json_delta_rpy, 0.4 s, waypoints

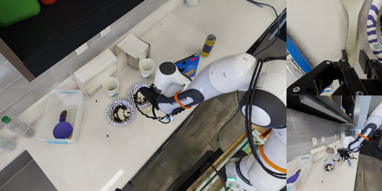R 541 57 20, 9 0 -100, 100 4 8, 25. Camera 210 430 1043, 35 -28 -89, -64 -77 -1

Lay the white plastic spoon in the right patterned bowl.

{"arm": {"position": {"x": -2.1, "y": -0.5, "z": -12.4}, "rotation": {"roll": 0.1, "pitch": 0.2, "yaw": 0.2}}}
